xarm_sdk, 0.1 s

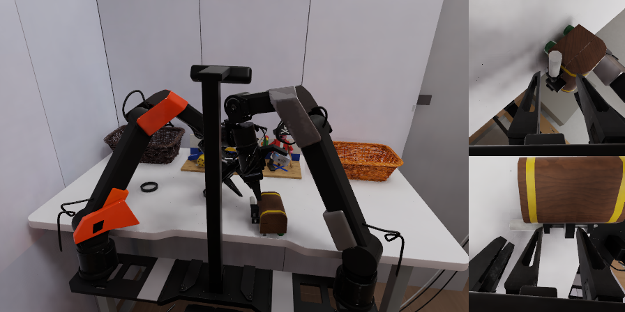R 151 -84 91, -1 -24 -97, -99 -12 4, 35. L 218 -39 61, -40 -68 -61, 13 -70 70, 36. Camera -556 -117 520, 90 13 -41, 14 -99 1
right.set_servo_cartesian([150.5, -83.9, 91.2, 177.6, -13.6, -82.5])
right.set_gripper_position(320)
left.set_servo_cartesian([218.1, -39.3, 61.4, 130.8, 21.7, -12.9])
left.set_gripper_position(329)

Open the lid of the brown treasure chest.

right.set_servo_cartesian([145.3, -75.9, 87.7, 178.6, -14.5, -82.1])
right.set_gripper_position(316)
left.set_servo_cartesian([220.1, -40.0, 60.0, 130.8, 22.8, -12.4])
left.set_gripper_position(334)
